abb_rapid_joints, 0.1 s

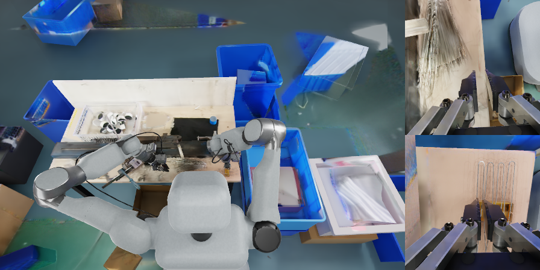R joints -121 -84 55 98 -101 38 28, 441 -152 28, 1 -21 -98, -100 -4 0, 9. L joints -67 -26 115 -108 -51 15 52, 390 202 123, 0 -44 -90, -100 0 0, 12. Camera -157 -23 1263, 56 2 -83, 0 -100 -3
T_ROB_R: MoveAbsJ [-120.9,-84.5,55.2,97.9,-101.0,37.6,27.5], vmax, fine, tool0;
T_ROB_R: g_MoveTo 8.5;
T_ROB_L: MoveAbsJ [-66.6,-26.5,114.9,-108.3,-50.5,15.5,52.1], vmax, fine, tool0;
T_ROB_L: g_MoveTo 11.9;

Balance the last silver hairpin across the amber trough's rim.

T_ROB_R: MoveAbsJ [-120.9,-84.8,55.1,97.6,-101.0,37.7,27.8], vmax, fine, tool0;
T_ROB_R: g_MoveTo 20.2;
T_ROB_L: g_MoveTo 11.1;
